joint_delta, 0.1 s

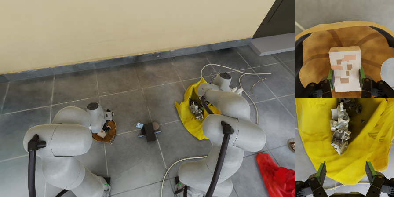R joints -17 8 -1 -123 0 131 -43, 527 -485 176, 0 0 -100, 42 -91 0, 82. L joints -38 1 37 -159 -1 157 29, 382 300 50, -2 0 -100, -46 -89 1, 50. Camera -128 4 1224, 57 -3 -82, -1 -100 3

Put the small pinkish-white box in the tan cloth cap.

R500500500500500500500501 L496530491497457539532460
